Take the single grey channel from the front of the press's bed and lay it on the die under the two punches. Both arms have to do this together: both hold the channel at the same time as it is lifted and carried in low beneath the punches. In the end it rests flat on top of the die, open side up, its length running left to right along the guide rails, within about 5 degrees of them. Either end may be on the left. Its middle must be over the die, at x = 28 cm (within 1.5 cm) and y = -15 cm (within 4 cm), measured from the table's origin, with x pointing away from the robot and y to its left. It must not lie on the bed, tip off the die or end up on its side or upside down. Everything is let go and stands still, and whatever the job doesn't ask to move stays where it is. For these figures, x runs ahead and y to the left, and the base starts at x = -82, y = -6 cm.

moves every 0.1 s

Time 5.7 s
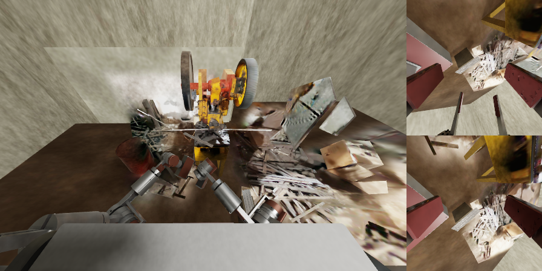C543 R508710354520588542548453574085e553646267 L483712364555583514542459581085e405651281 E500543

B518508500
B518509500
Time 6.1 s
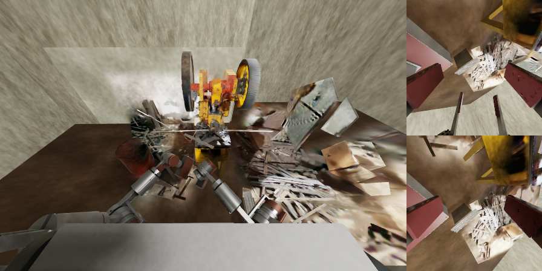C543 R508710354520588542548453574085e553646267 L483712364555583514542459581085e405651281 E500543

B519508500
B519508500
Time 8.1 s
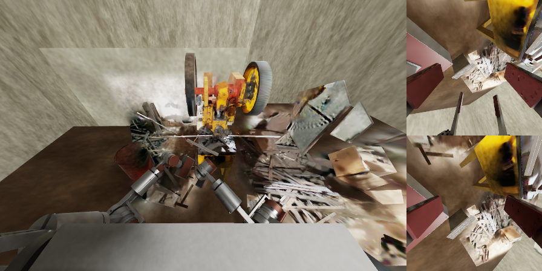C543 R508710354520588542548453574085e553646267 L483712364555583514542459581085e405651281 E500543

B518508500
B519509500
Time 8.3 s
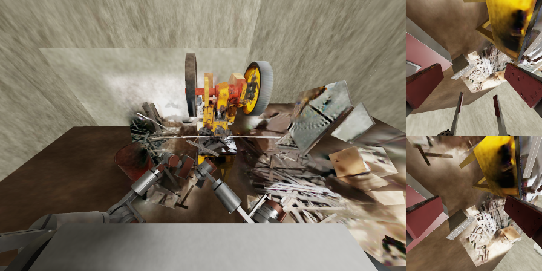C543 R508710354520588542548453574085e553646267 L483712364555583514542459581085e405651281 E500543

B519509500
B519509500
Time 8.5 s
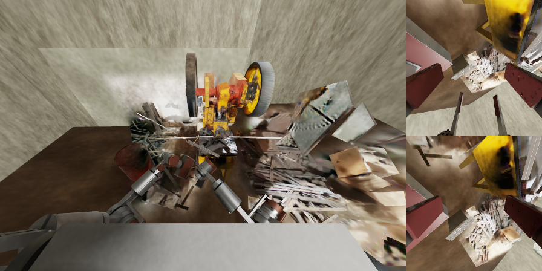C543 R508710354520588542548453574085e553646267 L483712364555583514542459581085e405651281 E500543

B519508500
B518508500
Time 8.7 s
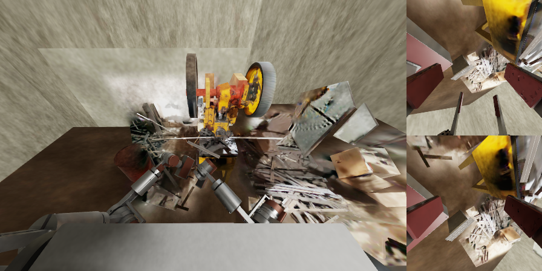C543 R508710354520588542548453574085e553646267 L483712364555583514542459581085e405651281 E500543

B518508500
B518508500
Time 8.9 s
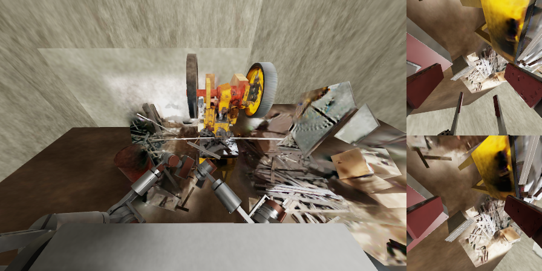C543 R508710354520588542548453574085e553646267 L483712364555583514542459581085e405651281 E500543

B518508500
B518509500
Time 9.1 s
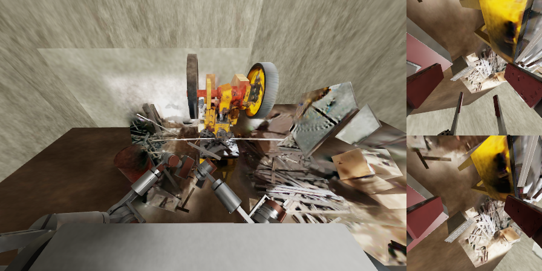C543 R508710354520588542548453574085e553646267 L483712364555583514542459581085e405651281 E500543

B518509500
B518509500
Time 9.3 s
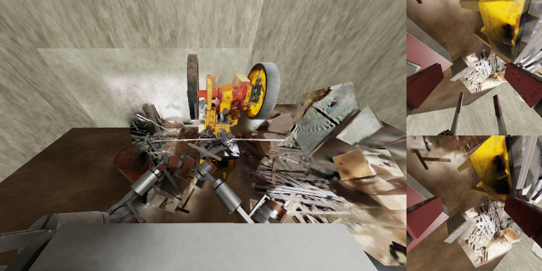C543 R508710354520588542548453574085e553646267 L483712364555583514542459581085e405651281 E500543

B519508500
B519508500
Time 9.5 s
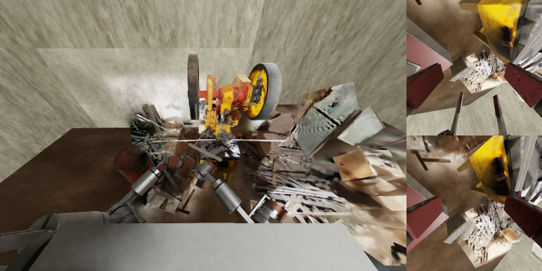C543 R508710354520588542548453574085e553646267 L483712364555583514542459581085e405651281 E500543

B519508500
B518508500
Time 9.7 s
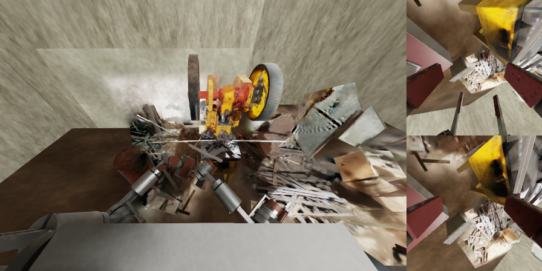C543 R508710354520588542548453574085e553646267 L483712364555583514542459581085e405651281 E500543

B518509500
B518508500
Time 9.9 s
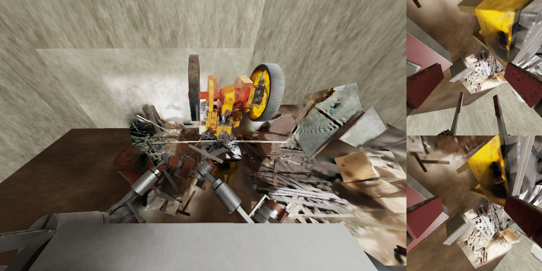C543 R508710354520588542548453574085e553646267 L483712364555583514542459581085e405651281 E500543

B518509500
B519508500
